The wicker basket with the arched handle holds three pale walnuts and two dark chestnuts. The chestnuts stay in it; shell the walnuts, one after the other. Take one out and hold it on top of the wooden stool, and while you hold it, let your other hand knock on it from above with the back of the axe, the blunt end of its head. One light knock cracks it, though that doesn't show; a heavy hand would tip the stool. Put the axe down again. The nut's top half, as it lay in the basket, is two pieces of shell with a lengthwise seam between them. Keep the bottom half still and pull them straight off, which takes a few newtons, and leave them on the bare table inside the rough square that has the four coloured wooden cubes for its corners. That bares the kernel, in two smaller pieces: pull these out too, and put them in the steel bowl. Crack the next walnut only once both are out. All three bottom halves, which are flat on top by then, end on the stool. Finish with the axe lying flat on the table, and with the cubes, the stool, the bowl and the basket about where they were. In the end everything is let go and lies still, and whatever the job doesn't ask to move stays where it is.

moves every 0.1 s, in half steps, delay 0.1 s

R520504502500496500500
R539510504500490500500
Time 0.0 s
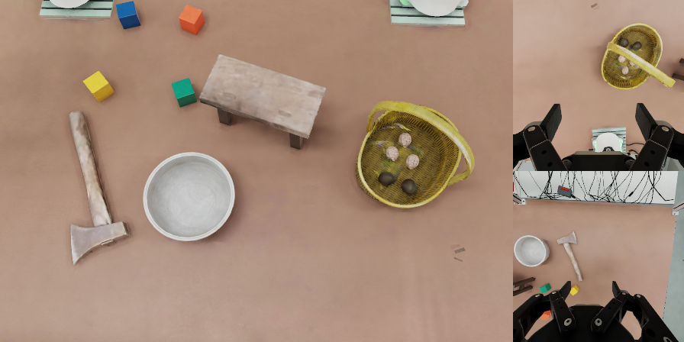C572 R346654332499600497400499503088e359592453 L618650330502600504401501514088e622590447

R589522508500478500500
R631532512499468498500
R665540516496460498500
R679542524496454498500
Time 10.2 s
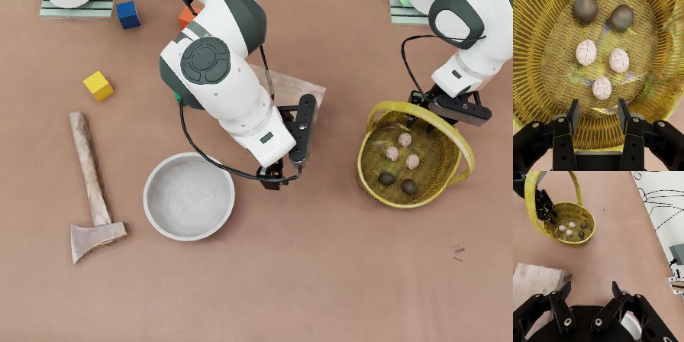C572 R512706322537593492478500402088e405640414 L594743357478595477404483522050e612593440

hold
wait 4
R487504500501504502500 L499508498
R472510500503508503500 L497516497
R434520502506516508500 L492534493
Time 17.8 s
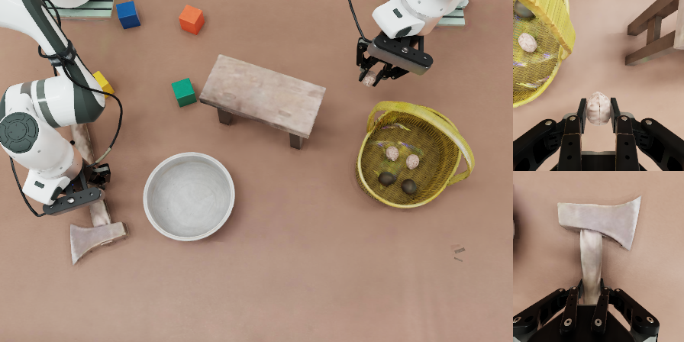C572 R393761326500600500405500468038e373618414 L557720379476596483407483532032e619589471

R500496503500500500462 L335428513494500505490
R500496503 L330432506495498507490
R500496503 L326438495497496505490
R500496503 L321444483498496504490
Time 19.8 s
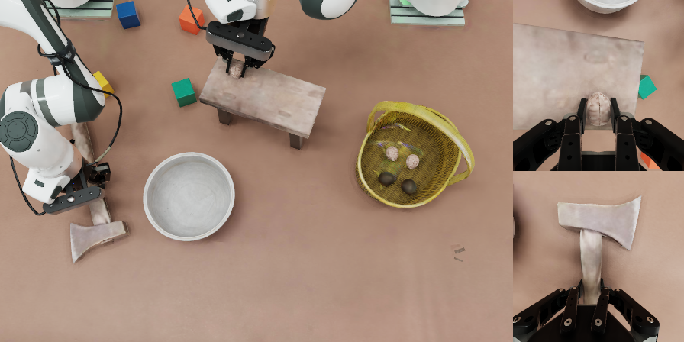C572 R393761327500600500405500468038e373618414 L484710379479596480405485527031e595599437

R501496494 L485488479495496507490
R501496494 L485488479495498507490
R501496494 L485488479497498505490
R501496494 L485488479497498505490
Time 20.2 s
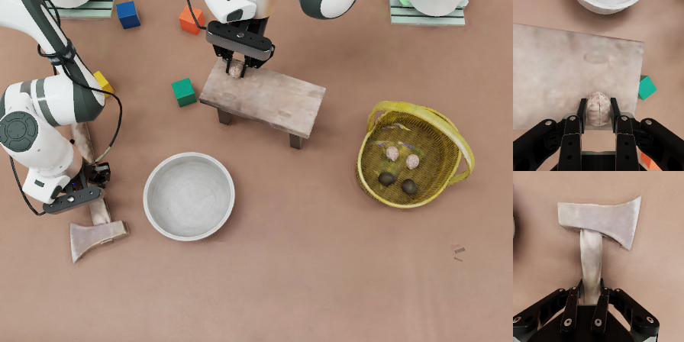C572 R393761327500600500405500468038e373618414 L484710378479596480405485527031e595599437

R501496494 L485488479497498505490
R501496494 L485488481497498505490
R501496494 L487488487
R501496494 L491490492
R499498496 L496492498
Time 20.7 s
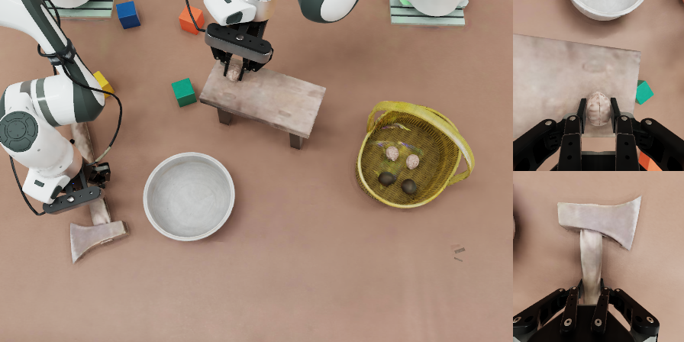C572 R393760327500600500405500468038e373618414 L482710376477595478405483526031e595599436

R500498497 L498494501
L501496502
L504498502
L504498502
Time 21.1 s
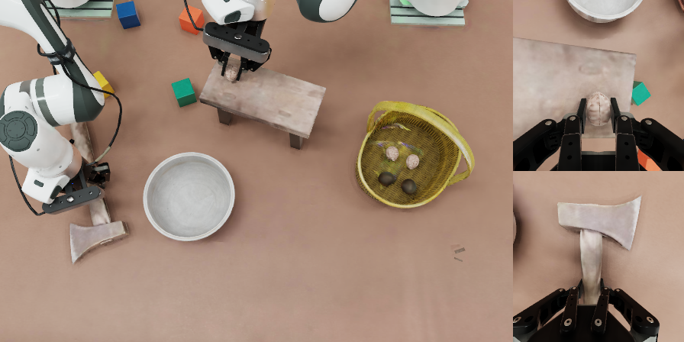C572 R393760326500600500405500468038e373618414 L481709376477595478405483526031e595599436

L506500501
L506500501
L506500501
L506500501
L506500501
L506500501
L506500501
L506500501
L504500502
L504500502
R500494497 L504498502500500500535
R502486499 L504498502500500500535
R500468500 L503498500500500500535
R501450502 L503498500500500500525
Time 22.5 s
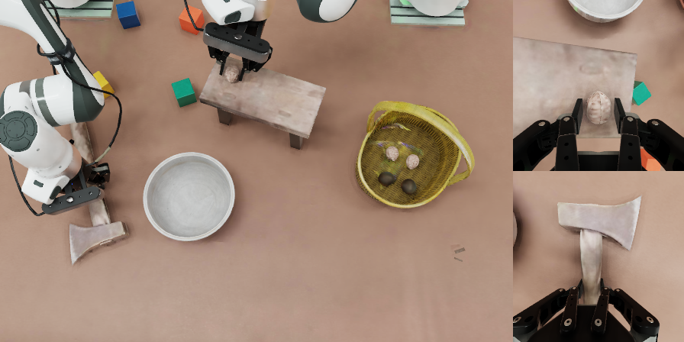C572 R393759326500600499405500468038e373617415 L481709376477595478405483526048e595599436

R512422511497496503490 L503492500498498501512
R522402518491492505490 L503486500
R546382535479486509490 L503478500486498501500
R565372555470482514490 L502472499474498503500
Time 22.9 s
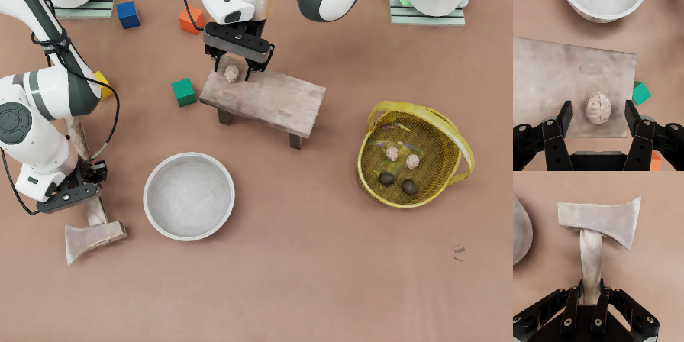C572 R395750324499600496406497466038e373613419 L481709376477595477405483526066e595599436

R585364576460476517490 L500474500455496505500
R595360585453472518490 L498480504444498510500
R597362588450468518490 L498486510436498510500
R593366587449466516490 L497490515435498512500
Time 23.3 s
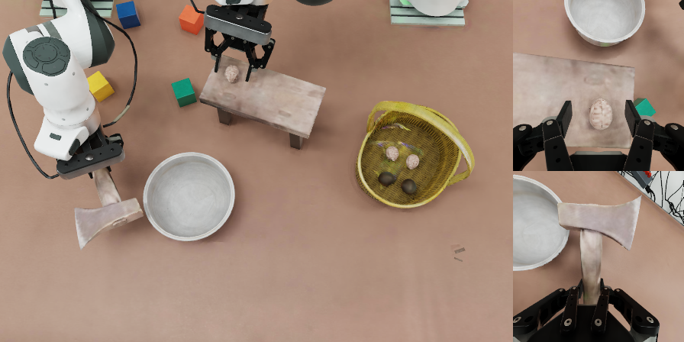C572 R408730329489596475412479457038e376601435 L482706373477586455405489527066e594598440

R582378575450462515490 L497490513433498513500
R573390564451456516490 L496490508432498511500
R563408555454450517490 L495490507431496510500
R556420547457446520490 L495492507432496509500
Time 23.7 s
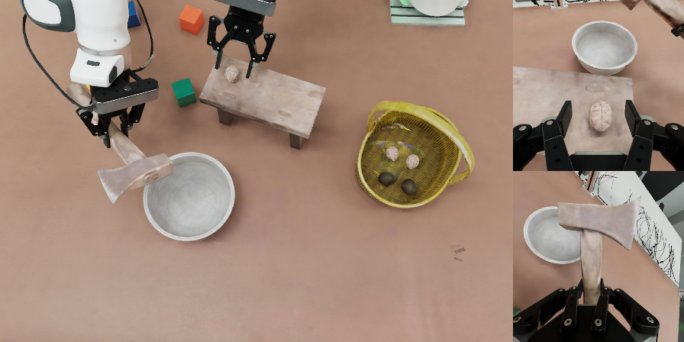C572 R421712339486584447425456450038e373593452 L482705373473562426405494529066e592597446

R554430544460442520490 L492502506442498508500
R554434544459442523490 L489518506453500505500
R557432544459440523490 L490536503470500501500
R559430547458440524490 L490546500482500499500
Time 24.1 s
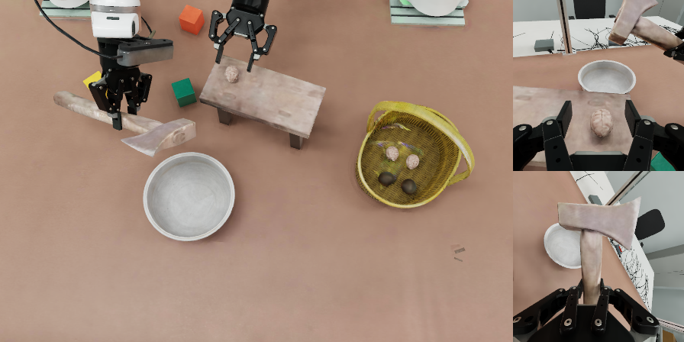C572 R429702343495567426447435445038e370591460 L482701374473534410404498529066e588598448

R559426547456442525490 L489546499493500498500
R557422549455444527490 L489540499
R553418547451448529490 L487530500
R552416548449450529490 L486522501
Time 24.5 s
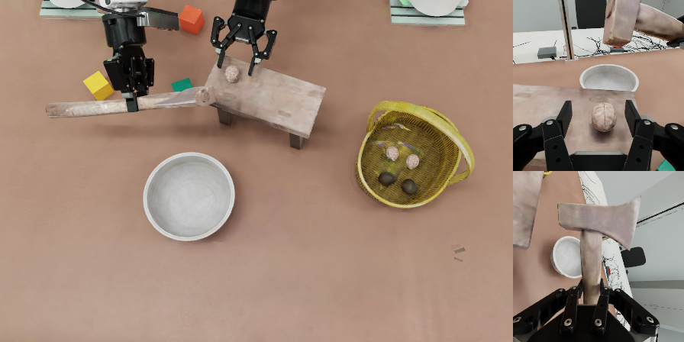C572 R437694348512550414474418449038e367589466 L483704374473529408404500528066e584601447

R552414548444454530490 L484520503
R550412549441458529490 L484522503
R549418548443462528490 L486522501
R549424548446466526490 L488518502
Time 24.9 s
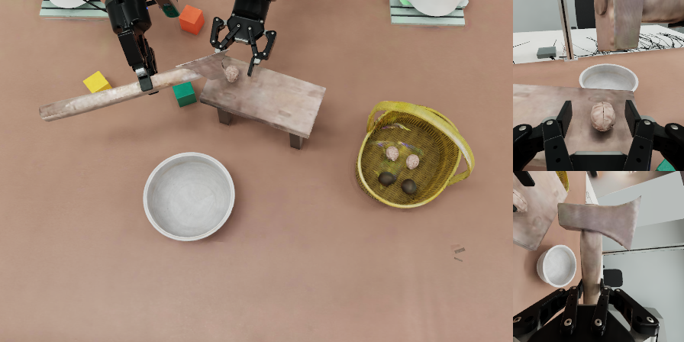C572 R445683352528528408498405470038e364589472 L482705374473529408404500528066e583601447

R546440540457474520490 L493512501
R541452534467482516490 L497504500
R530468524479490512490
R524478517485494510490 L502494499
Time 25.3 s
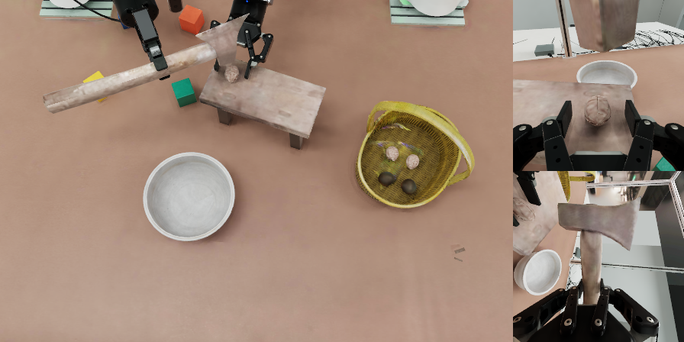C572 R453676357538513409509401490038e363589474 L481708374473530408404500528066e581603446

R512484511489498509490 L503494500
R505488506492500506490 L503496500
R501490504492500506490 L504496502
R498492504494500505490 L504496502
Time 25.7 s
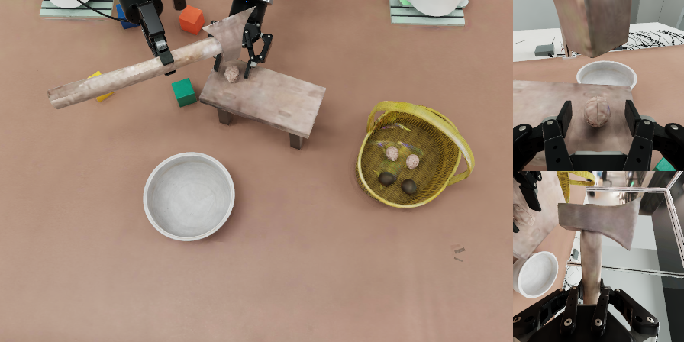C572 R455674358540511409510401493038e363589475 L481708374473529408404500528066e581603446

R498492504494500505490 L504496502
R499494506495500507490 L504496502
R499494506497500505490 L504496502
R498494504 L504496502
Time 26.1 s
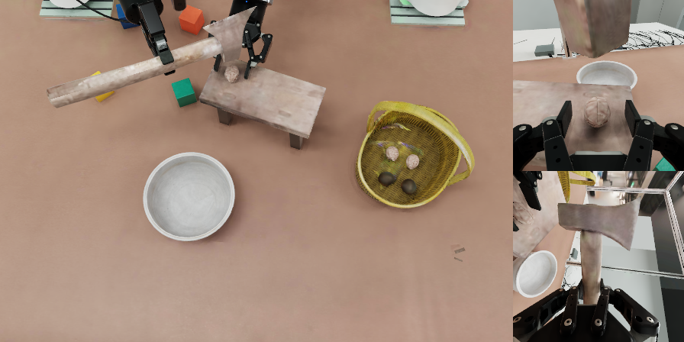C572 R455674358540510409512401495038e363589475 L481708374473529408404500528066e581603446

R497494503 L504496502
R494496499 L504496502
R492496499 L504496502
R492496499 L504496502
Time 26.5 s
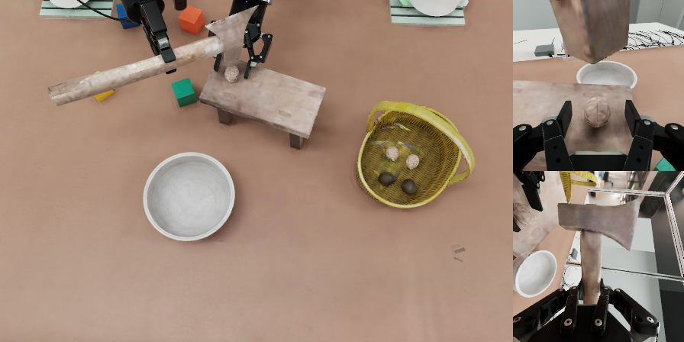C572 R456674359540509409513401496038e363589475 L481708374473529408404500528066e581603446

R494498499 L504496502
L504498502
hold
hold
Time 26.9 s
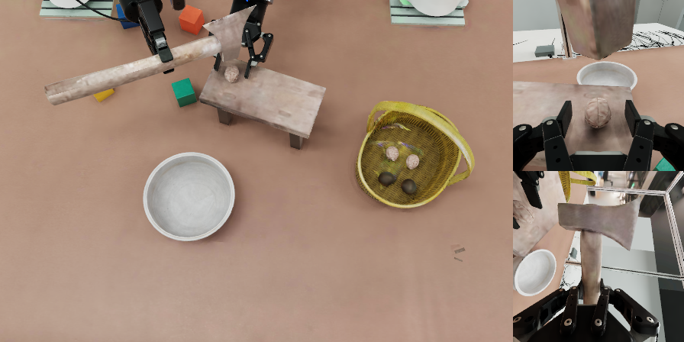C572 R455673358540509409513401496038e363589475 L481707374473529408404500528066e582602446

hold
hold
hold
hold
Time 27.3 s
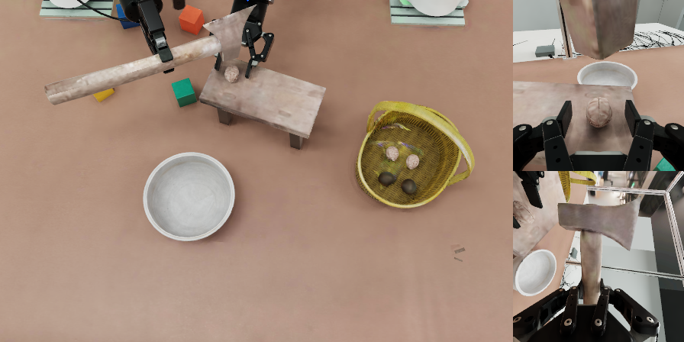C572 R455673359540509409513401495038e363589475 L481707374473529408404500529066e582602446

L499502498500500500482
L499502498500500500482
L499502498500500500477
L499502498500500500493
